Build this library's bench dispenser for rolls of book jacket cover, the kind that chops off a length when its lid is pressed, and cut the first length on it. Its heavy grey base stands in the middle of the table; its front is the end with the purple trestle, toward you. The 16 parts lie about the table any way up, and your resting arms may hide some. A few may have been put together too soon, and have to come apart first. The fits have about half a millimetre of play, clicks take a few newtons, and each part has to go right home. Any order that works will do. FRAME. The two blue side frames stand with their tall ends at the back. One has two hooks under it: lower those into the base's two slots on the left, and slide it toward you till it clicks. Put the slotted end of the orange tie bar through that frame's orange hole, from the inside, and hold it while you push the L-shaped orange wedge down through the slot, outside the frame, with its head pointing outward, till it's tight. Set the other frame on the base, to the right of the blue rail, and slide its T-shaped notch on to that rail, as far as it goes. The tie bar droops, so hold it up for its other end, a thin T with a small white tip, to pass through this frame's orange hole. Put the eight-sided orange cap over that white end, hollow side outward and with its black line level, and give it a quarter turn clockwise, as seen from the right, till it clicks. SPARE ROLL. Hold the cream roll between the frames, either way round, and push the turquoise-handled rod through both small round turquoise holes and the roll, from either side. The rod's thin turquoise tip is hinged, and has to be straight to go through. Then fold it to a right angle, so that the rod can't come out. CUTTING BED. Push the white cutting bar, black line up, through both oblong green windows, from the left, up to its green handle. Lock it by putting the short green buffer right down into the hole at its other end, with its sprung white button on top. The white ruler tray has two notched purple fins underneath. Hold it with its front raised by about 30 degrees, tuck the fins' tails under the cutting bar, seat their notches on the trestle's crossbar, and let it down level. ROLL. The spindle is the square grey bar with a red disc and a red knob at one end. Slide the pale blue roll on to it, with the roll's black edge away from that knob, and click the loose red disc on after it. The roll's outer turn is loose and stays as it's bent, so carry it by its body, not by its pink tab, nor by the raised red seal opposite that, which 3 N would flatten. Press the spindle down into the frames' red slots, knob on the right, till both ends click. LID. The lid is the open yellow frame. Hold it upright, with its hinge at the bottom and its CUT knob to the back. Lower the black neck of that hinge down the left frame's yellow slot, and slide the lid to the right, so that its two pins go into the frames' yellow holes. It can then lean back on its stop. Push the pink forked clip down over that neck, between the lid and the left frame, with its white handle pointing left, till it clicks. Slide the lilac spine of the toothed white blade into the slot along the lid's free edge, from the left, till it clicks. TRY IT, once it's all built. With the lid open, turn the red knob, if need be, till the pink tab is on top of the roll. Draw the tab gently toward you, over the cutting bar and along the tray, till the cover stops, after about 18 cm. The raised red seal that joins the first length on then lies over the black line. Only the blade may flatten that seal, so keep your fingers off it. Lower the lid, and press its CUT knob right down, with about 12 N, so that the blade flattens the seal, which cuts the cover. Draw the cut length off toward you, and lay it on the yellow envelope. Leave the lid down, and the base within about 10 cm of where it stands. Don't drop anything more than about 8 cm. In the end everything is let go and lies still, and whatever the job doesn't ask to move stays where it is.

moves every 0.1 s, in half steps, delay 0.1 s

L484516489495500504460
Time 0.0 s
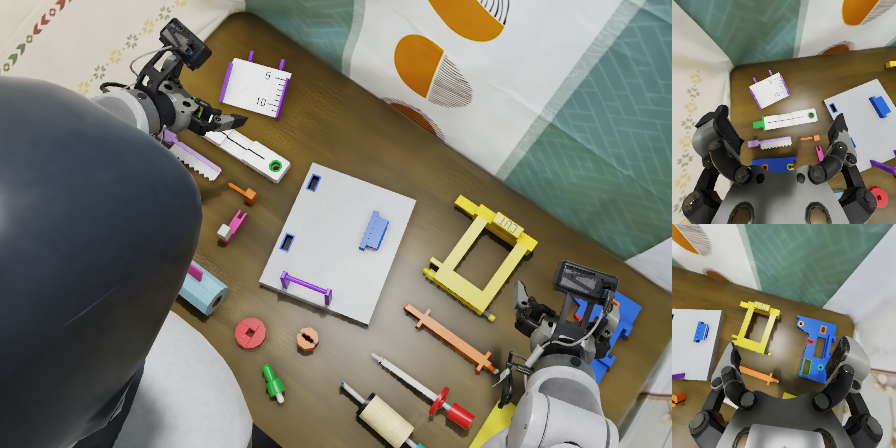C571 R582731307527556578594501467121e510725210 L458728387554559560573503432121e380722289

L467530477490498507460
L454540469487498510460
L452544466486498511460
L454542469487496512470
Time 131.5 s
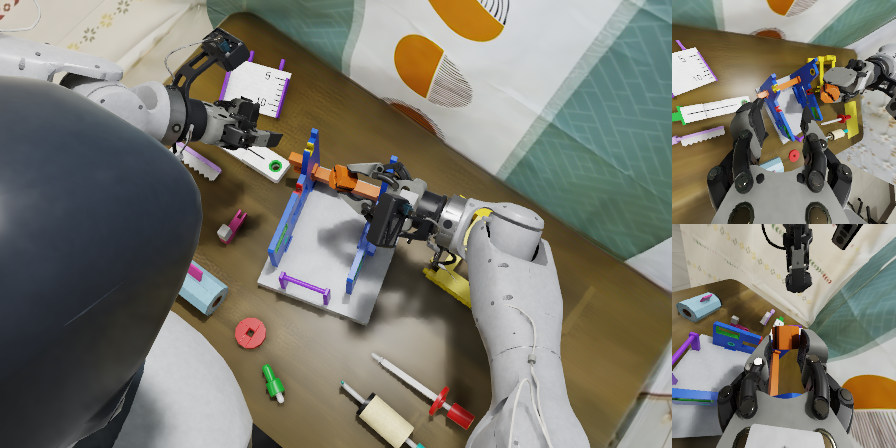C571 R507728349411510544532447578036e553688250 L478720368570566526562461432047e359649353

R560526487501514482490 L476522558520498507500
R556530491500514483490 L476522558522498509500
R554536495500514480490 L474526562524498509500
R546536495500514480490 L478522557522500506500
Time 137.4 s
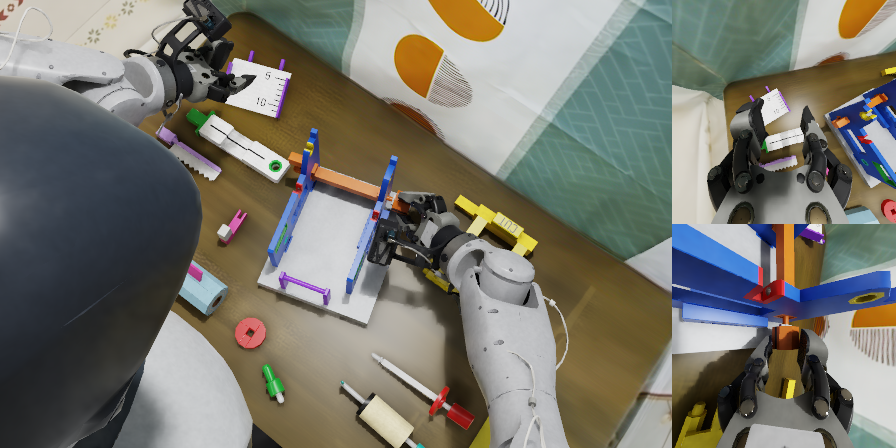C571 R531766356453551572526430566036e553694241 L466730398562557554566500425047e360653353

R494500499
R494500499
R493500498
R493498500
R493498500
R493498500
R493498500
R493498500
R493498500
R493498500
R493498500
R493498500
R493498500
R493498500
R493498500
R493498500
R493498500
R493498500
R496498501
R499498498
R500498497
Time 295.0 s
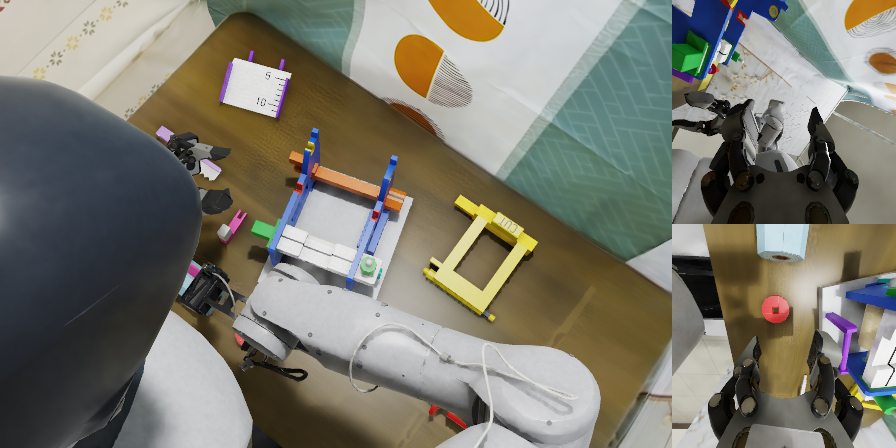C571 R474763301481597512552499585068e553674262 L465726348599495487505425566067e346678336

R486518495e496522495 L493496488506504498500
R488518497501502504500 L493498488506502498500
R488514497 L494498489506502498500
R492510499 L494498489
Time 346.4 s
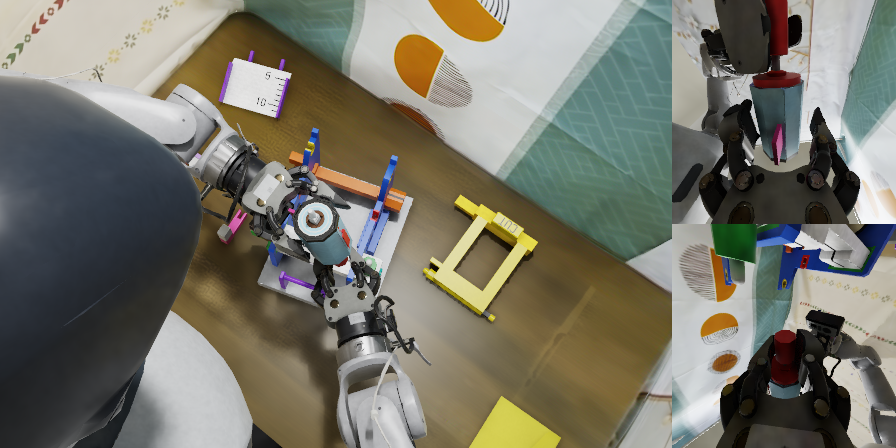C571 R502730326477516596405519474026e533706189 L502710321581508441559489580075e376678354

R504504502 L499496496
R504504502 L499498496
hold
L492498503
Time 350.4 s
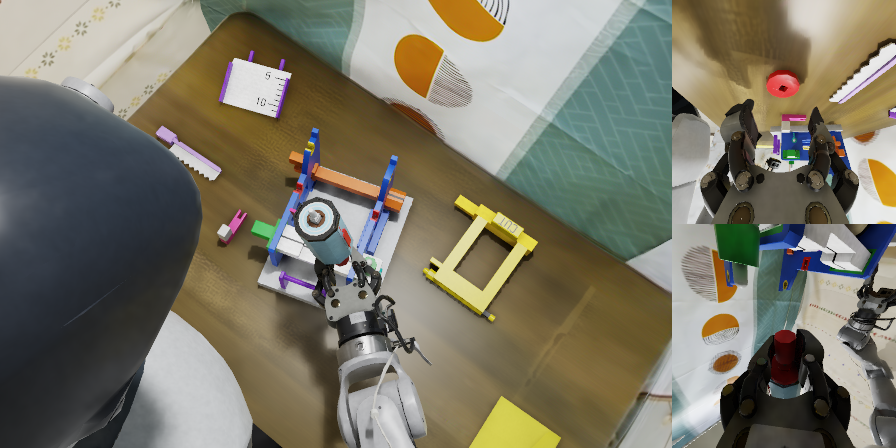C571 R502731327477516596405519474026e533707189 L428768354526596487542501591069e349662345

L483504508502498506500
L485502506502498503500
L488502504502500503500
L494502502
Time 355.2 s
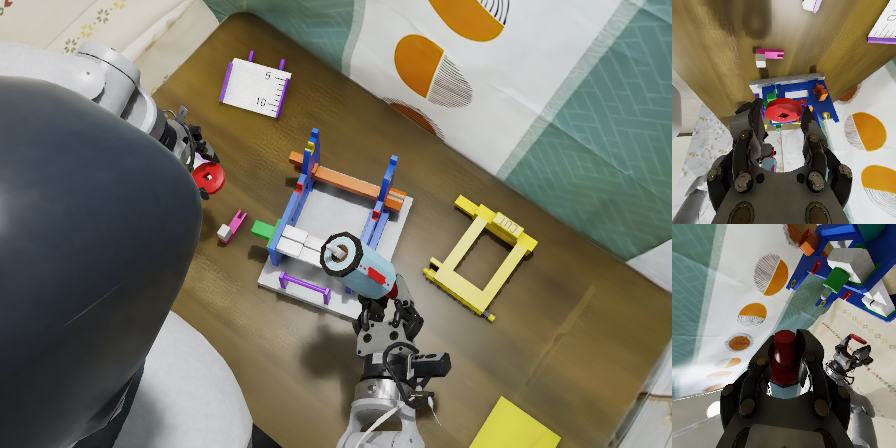C571 R522729314509515598414550500026e537695179 L456734353537593497537489592047e355658350

L535458493502500493490
L535460493502500493490
L542452489501500492490
L550440487503500490490
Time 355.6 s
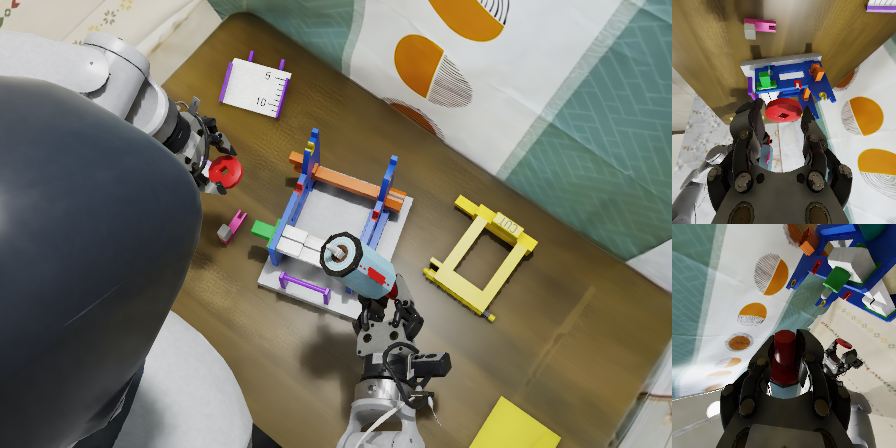C571 R521729314509515598414550500026e537695179 L464725351542591497536486592047e359657352

L534460492502500493490
L536460488501500492490
L542452483501498492490
L550442480503500490490
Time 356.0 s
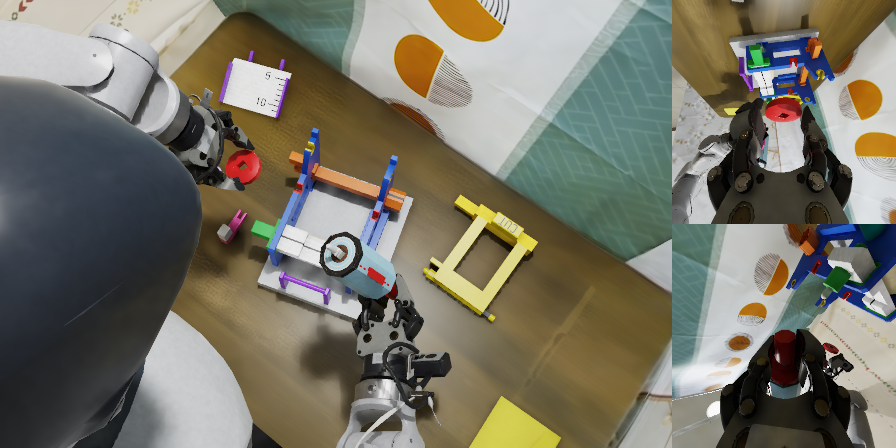C571 R521729314509515598414550500026e537695179 L471716349546589499534484593047e363656355

L534460485500502493490
L532460483500500493490
L540452480498498491490
L547442472500500490490
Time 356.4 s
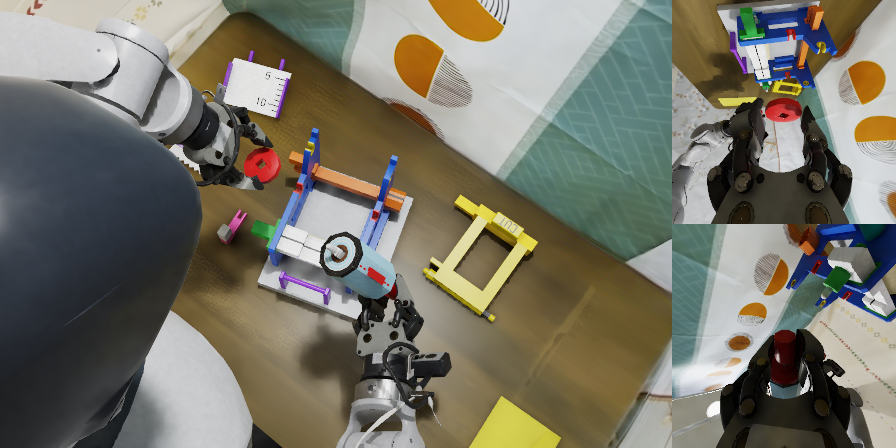C571 R521729314509515598414550500026e537695179 L479708345551586498533483593047e369656357

L530462483501500494490e523514507
L529462478500500493490e525520506
L535456471496500491490
L539446463496500488490
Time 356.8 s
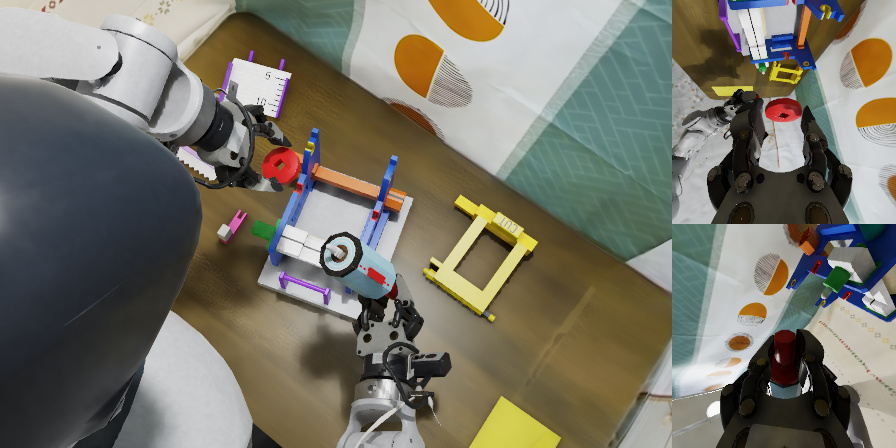C571 R521729314509515598414550500026e537695179 L486699340555584497531482593047e375657359

L526462478498500491490
L524466469497502492490e529516505
L530462457494500492490e539522505
L535456446493500490490
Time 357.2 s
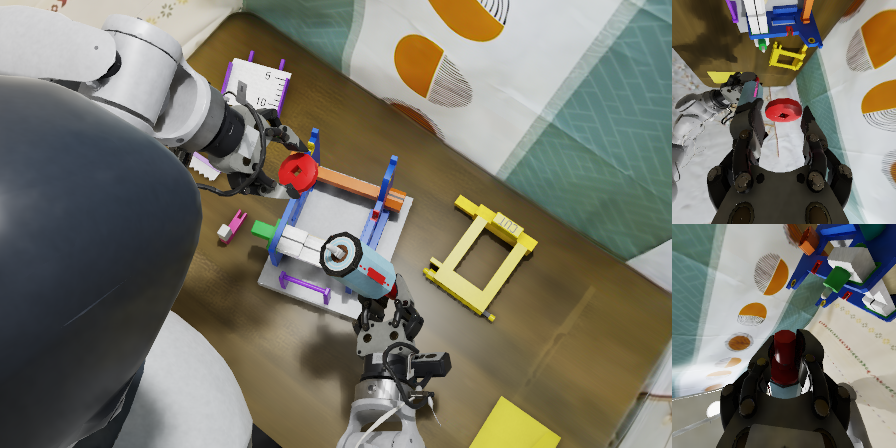C571 R521729314509515598414550500026e537695179 L492691334560580496529483594047e381658360

L521472464497502492490
L516484458494502492490
L516490448491500492490e526538498
L513494445492504493490e530546497
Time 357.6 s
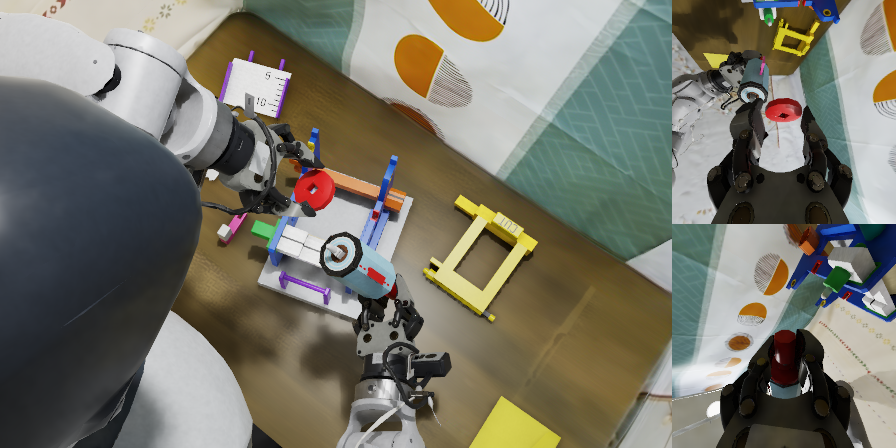C571 R521729314509515598414550500026e537695179 L496687325564577492528486595047e386660361

L511494454492502493490
L506496475496500495490
L503502478496502495490
L502506479e508534494
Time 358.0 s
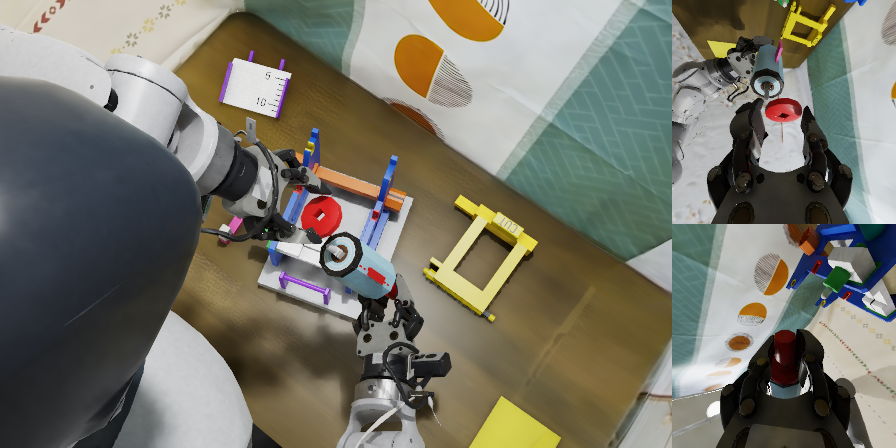C571 R521729314509515598414550500026e537695179 L498687318567574489529489595047e390666360

L499510478496502498490e511536492
L502506479495502496490
L502504486
L501504484497500500490
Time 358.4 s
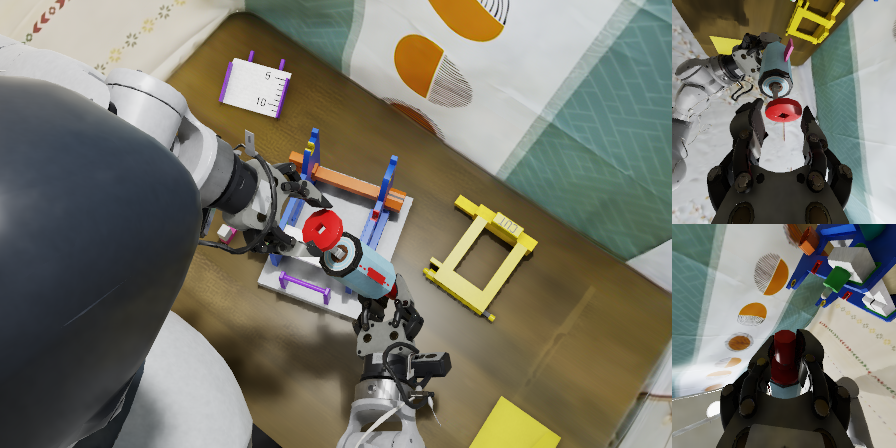C571 R521729314509515598414550500026e537695179 L498688315567573487529490595047e391671359

L501506484496502498490
L501506484e504526492
L498506491e505522494
L500500493
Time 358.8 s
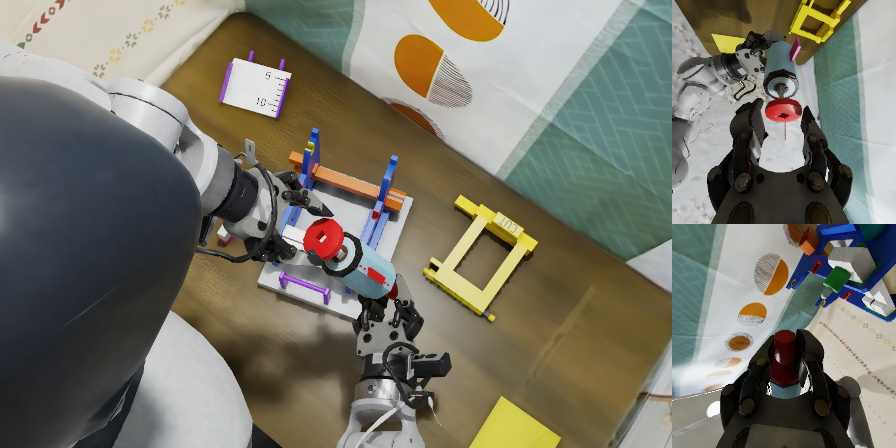C571 R521729314509515598414550500026e537695179 L498689312568572485530492595047e392673359

hold
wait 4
L501504502
L503508500500498500490
L503512500500496500490
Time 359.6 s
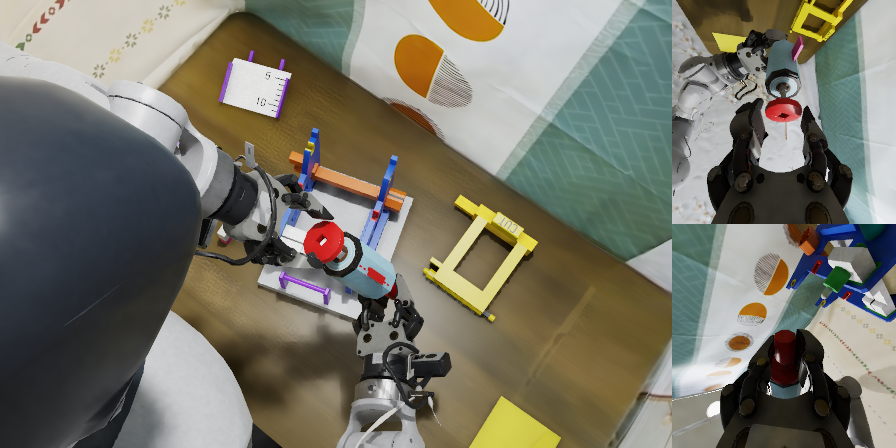C571 R521729314509515598414550500026e537695179 L498690313568572485529491595047e392674358

L502512499
L502508499
L500504500
hold
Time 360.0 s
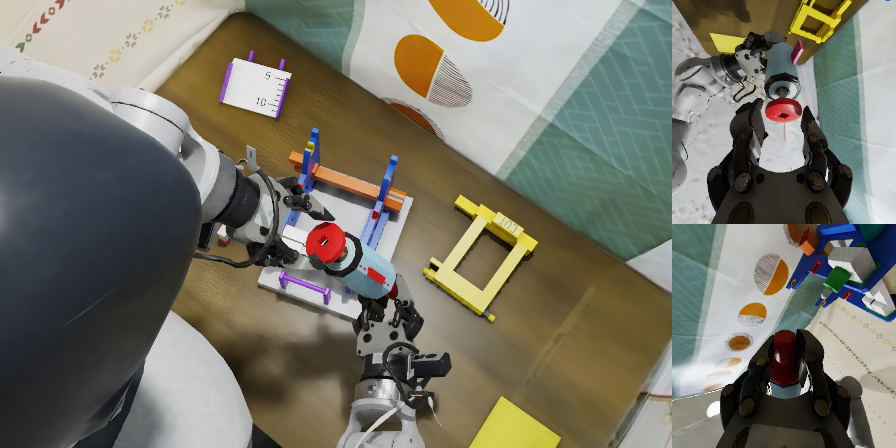C571 R521729314509515598414550500026e537695179 L499691312568572486529492595047e392675358

hold
L503506500497498500490
L504512499
L504514499498496501490
L504512499
L502508499
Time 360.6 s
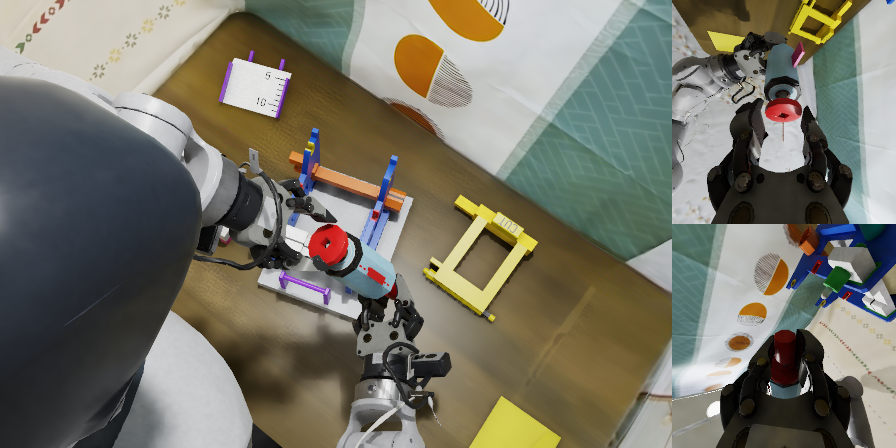C571 R521729314509515598414550500026e537695179 L499693312569571486527492596047e393675358

L500504500
hold
hold
L503506500
L506508501
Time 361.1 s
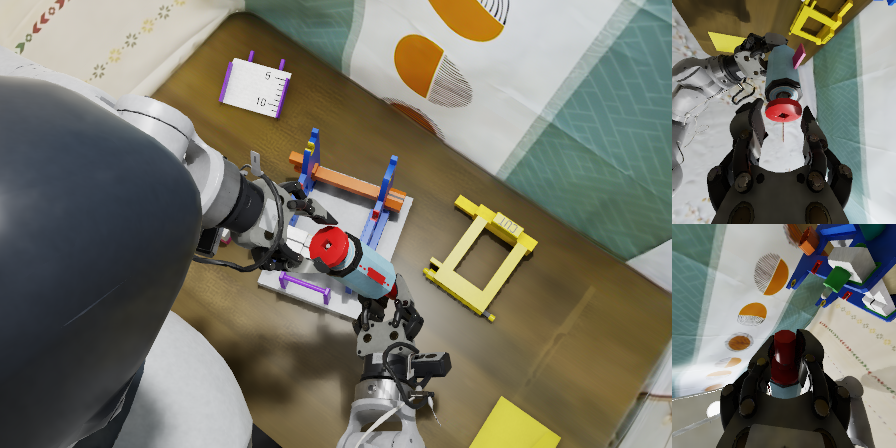C571 R522729314509515598414550500026e537695179 L500693312569571486527492596047e393676358

L504510499498498501490
L504510499
L504510499
L504510499
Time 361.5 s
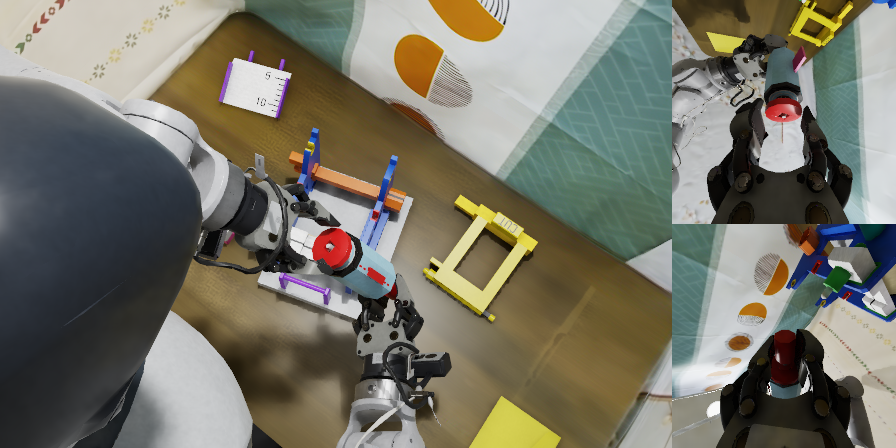C571 R522729314509515598414550500026e537695179 L501695312569571487526493596047e393677358

L504510499497500500490
L504510499
L503506500
L500504500
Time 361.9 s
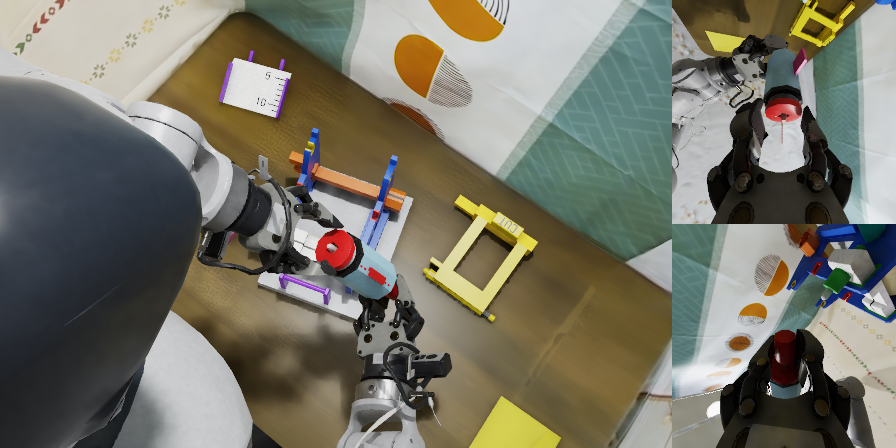C571 R522729314509515598414550501026e537695179 L501696312569571486526494596047e393677357

hold
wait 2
L503504500
L503506500
L503508500
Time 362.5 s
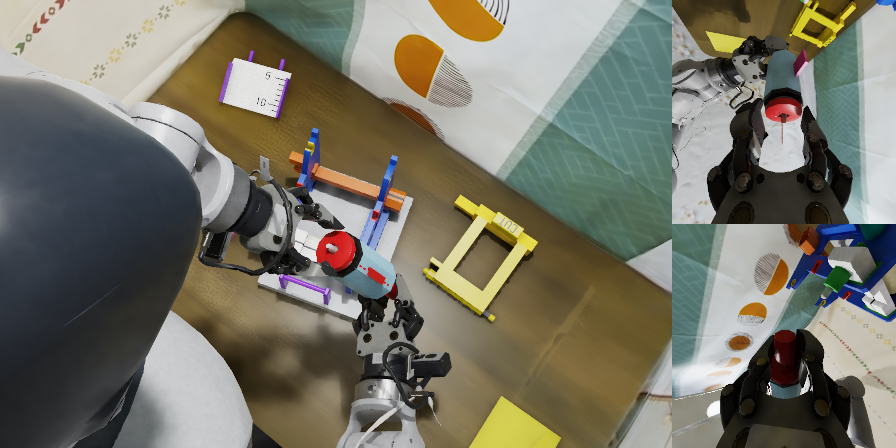C571 R521728314509515598414550500026e537695179 L502697312569571486526494596047e394678357

L504508499501500502490
L503506500
hold
hold
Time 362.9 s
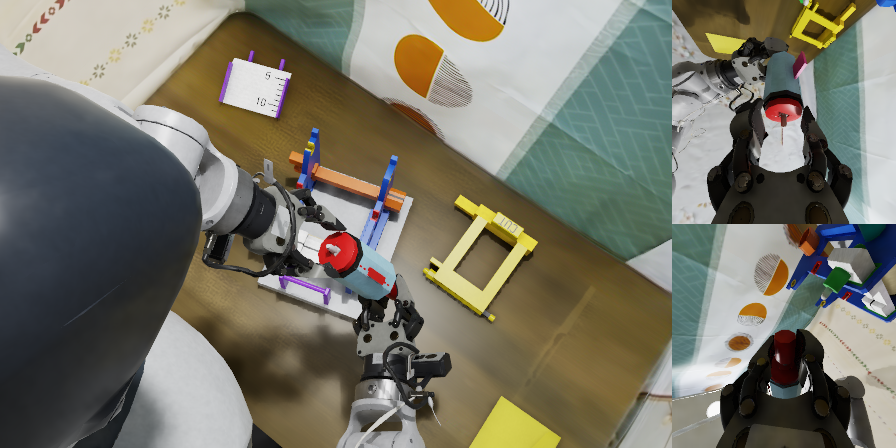C571 R522729314509515598414550500026e537695179 L502698312569571486526494596047e394678357

hold
L500500500500500500520
L500500500500500500520
L500500500500500500517
hold
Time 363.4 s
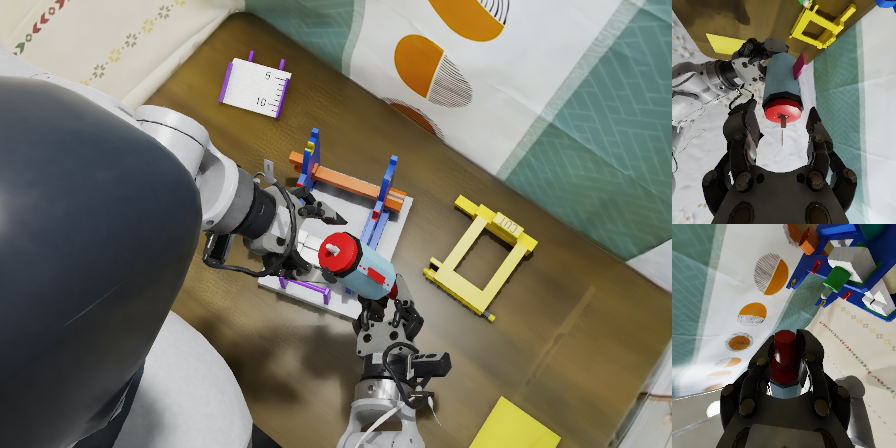C571 R521728314509515598414550500026e537695179 L502698312568572486526494596066e394678357

hold
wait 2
L494492502
L487486502
L471468505
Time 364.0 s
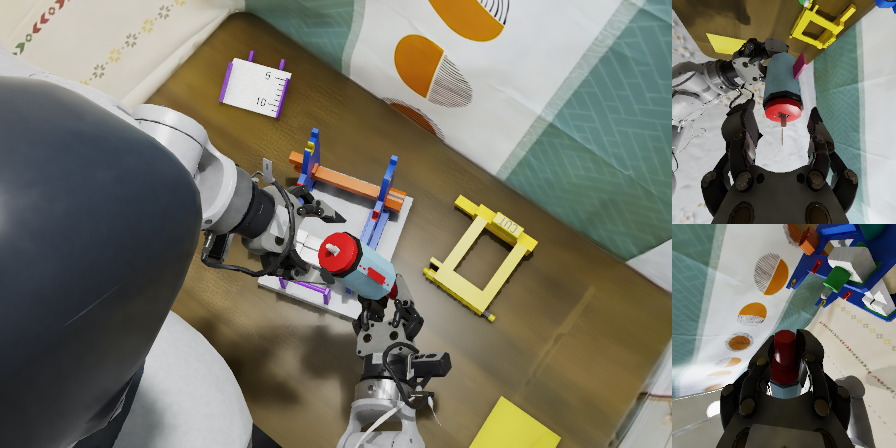C571 R521728314509515598414550500026e536695179 L501697312568572486526494596066e392677357

L456454508
R490486513506500505490 L460458523500506490512
R481474524514498512490 L464470532500510483512
R471464537521498522490 L463482541496512478507e396520468
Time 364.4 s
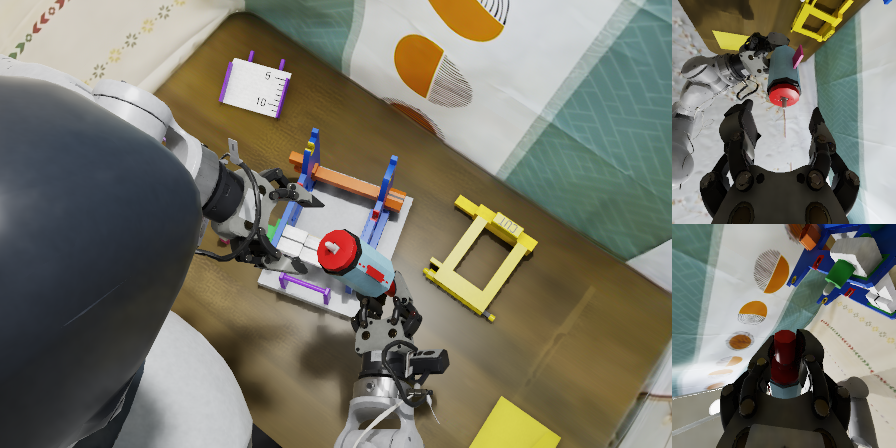C571 R519725316508510599412547502026e535698180 L493689315572567482531493595077e381675356

R467460545524498525490 L463480541497514472500e390518458
R474472532518498517490 L473492531495506484500
R481476524515500514490 L483500523495508484500
R479476526515500516490 L487496520495518474500
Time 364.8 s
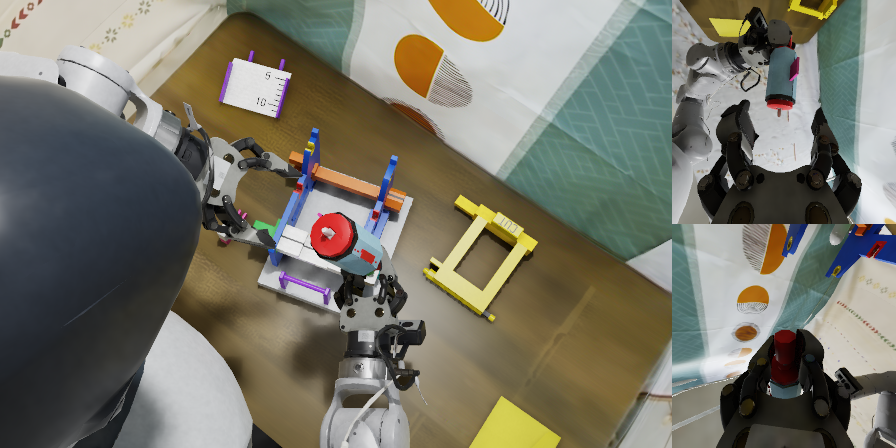C571 R514719323506497600406535507026e529705184 L488685320580553472539488591078e364677350

R484484519508498511490 L491510527494516472500
R496496508 L498516524494516472500
L508522514494516472500
L517524510494516472500
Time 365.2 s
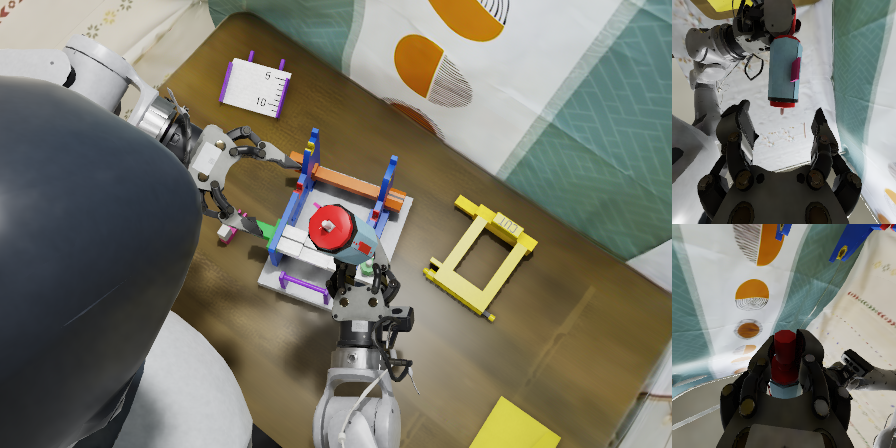C571 R512717325506494600405530507026e527709185 L488687324585533460548480585078e357680345

L525530496493516475500
L528532494494512479500
L526528491495510484500
L518518494496506491500
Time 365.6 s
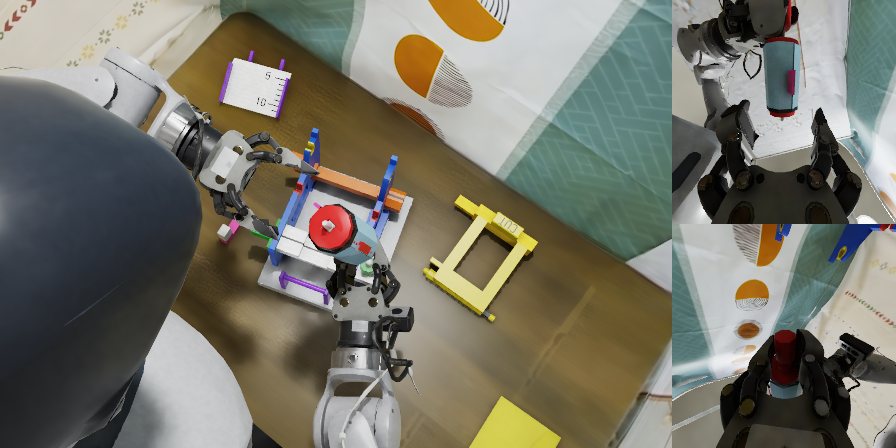C571 R512717325505494600405530507026e527709185 L494692323585518450553474581078e362689342

L514514495497506492500
L512514493498506494500
L512514493498502497500e510498507
L511510494499502496500e508492511
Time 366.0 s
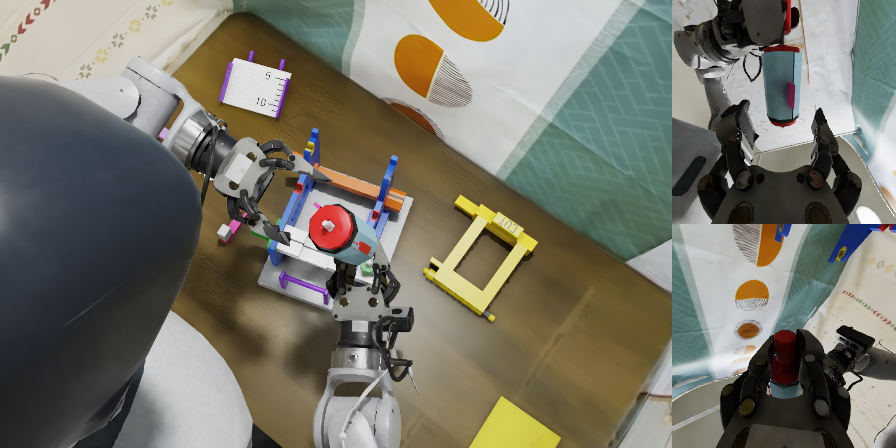C571 R512717325505494600405530507026e527709185 L497694322584512447554473580078e365693342

L509512496501504494500
L510512497
L511510494498504497500
L505506496
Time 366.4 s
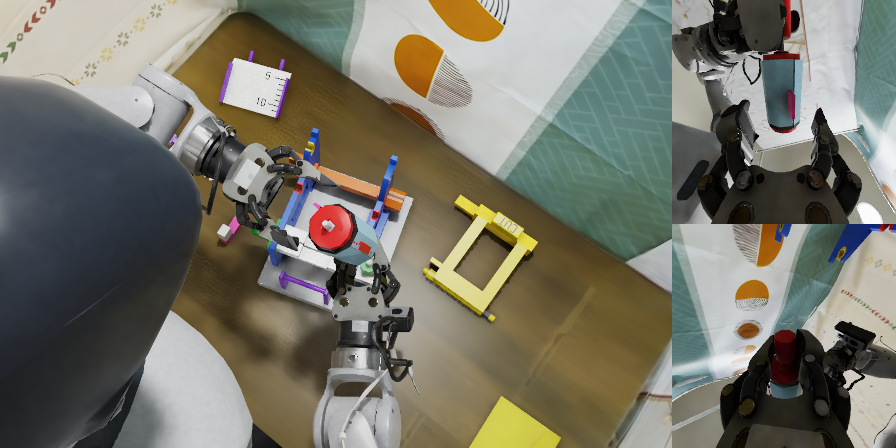C571 R512717325505494600405530507026e527709185 L499696321583510445555471578078e367693342

Le500492507
Le498490507
hold
hold
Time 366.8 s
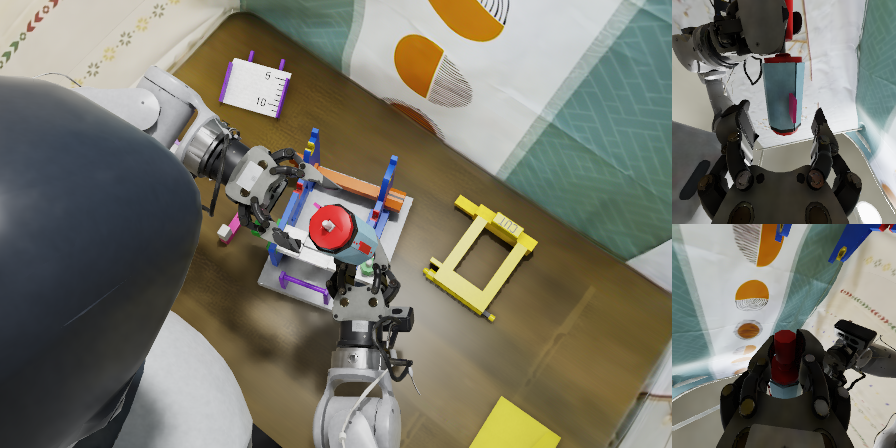C571 R512717325505494600405530507026e527709185 L499697321583509445555471578078e368693343

hold
hold
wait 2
L516502491
L528502484497500500500
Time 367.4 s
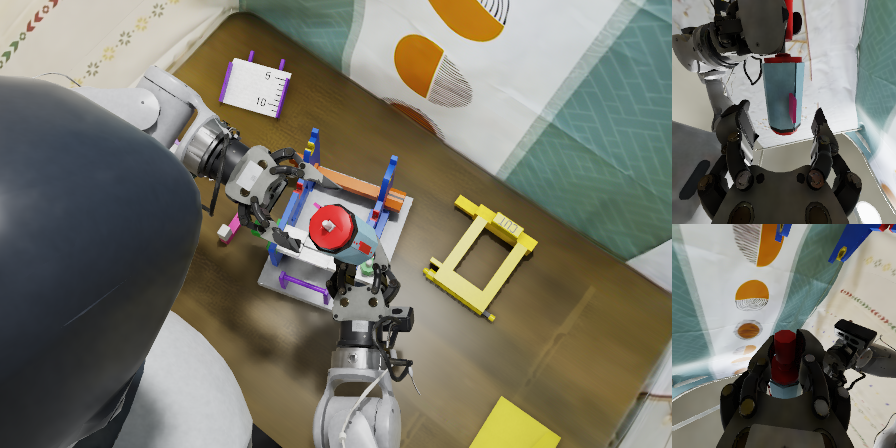C571 R512717325505494600405530507026e527709185 L500697321583510445555471578078e369693343

L522500483
L519500488
L519502488
L518500487e514496509
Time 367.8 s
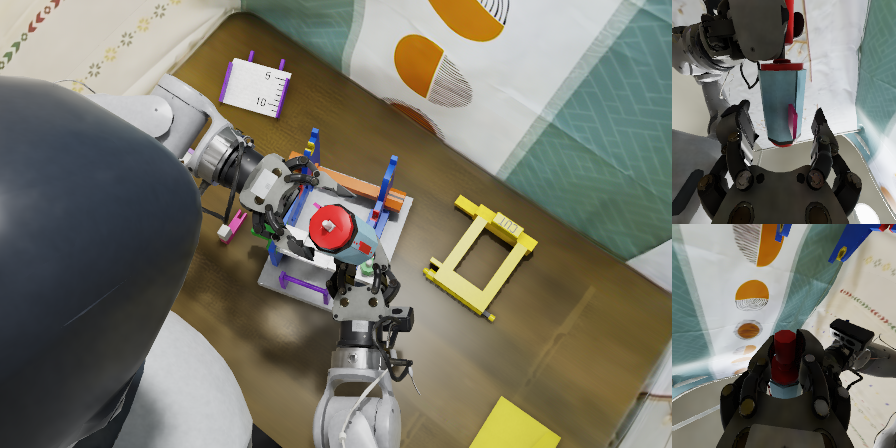C571 R512717325505494600405530507026e527709185 L504697318583509445555472579078e373695343

L514502489e512494509
L511500492499500498500
L508500494
L508502494
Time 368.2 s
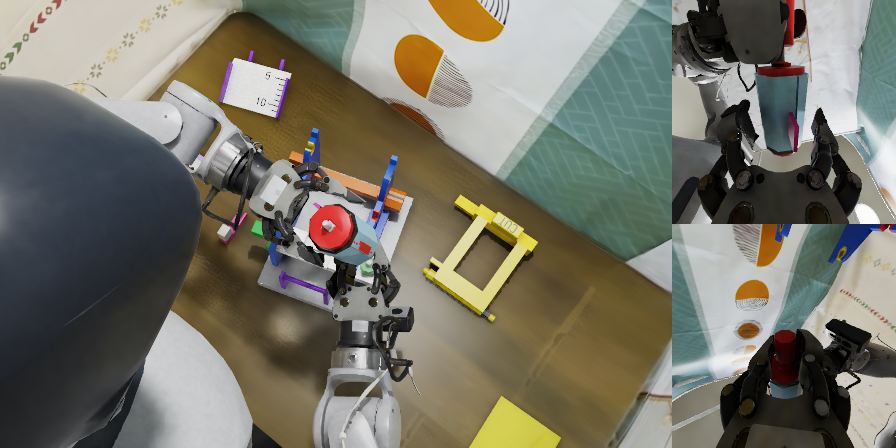C571 R512717325505494600405530507026e527709185 L507697316583508445555472579078e375695344

L511504492
L510502493
L505500496500500500460
L502500499502500499460
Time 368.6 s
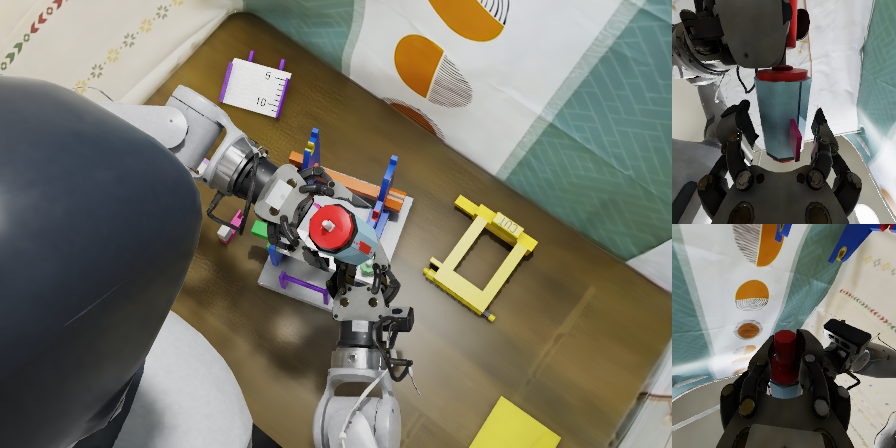C571 R513717325505494600405530507026e527709185 L508698315583507445555472579065e376696344

L502500499502500499460
L503500500500500500460
L502500499500500500460
L500498500500500500460
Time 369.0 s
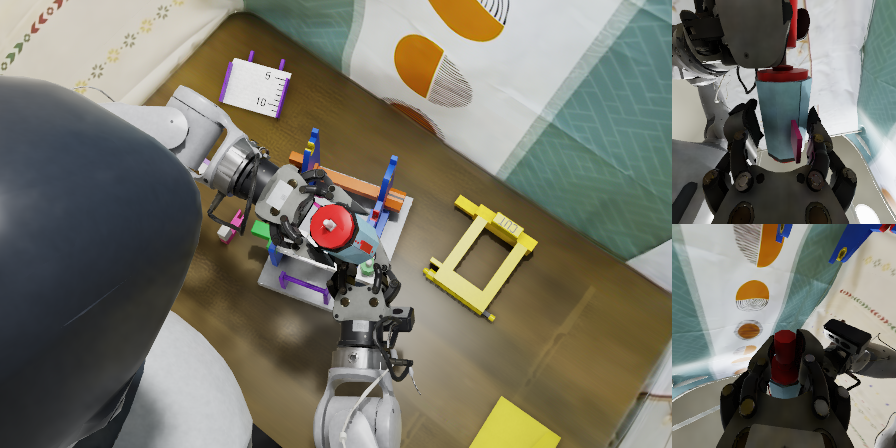C571 R513717325506494600405530507026e527709186 L508698315583507445555472579062e376696344

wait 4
R497500500500500500514
R497500500500500500512
R499500498500500500509
hold
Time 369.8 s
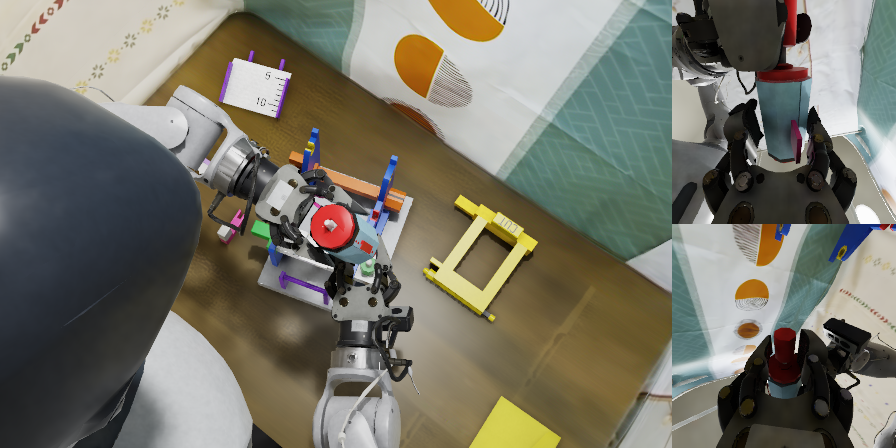C571 R512717325505494600405530507036e527708185 L508698315583508445555472579062e376696344

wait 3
R499502486
R498504471
R497506450
R497506432
